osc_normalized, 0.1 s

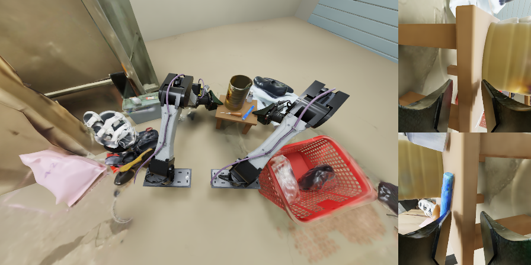R 381 -333 165, 70 63 -33, -9 -39 -92, 41. L 466 -118 159, 28 -91 -30, -8 -34 94, 40. Camera -81 -1 736, 50 2 -87, 2 -100 -2

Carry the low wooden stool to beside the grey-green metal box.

[0.008, 0.013, 0.055, 0.014, -0.025, 0.008, 1.00, 0.002, -0.018, 0.072, -0.014, -0.040, -0.017, 1.00]
